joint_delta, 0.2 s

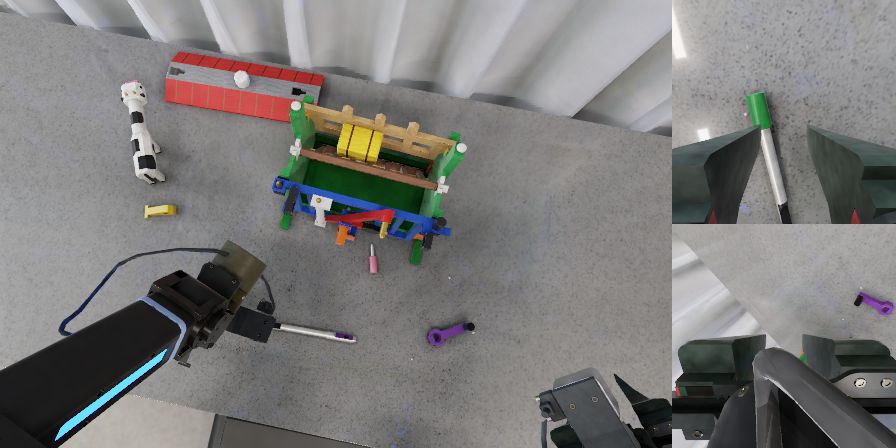R joints -12 60 37 -26 -1 -58, 290 -316 258, 65 -12 -75, -52 66 -55, 36. L joints -22 121 57 -28 -15 79, 303 184 48, 6 26 -96, 98 -20 1, 36. Camera 311 -16 768, 21 3 -98, 18 -98 1

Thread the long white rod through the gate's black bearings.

R500500500500500500501 L524492477481509401501
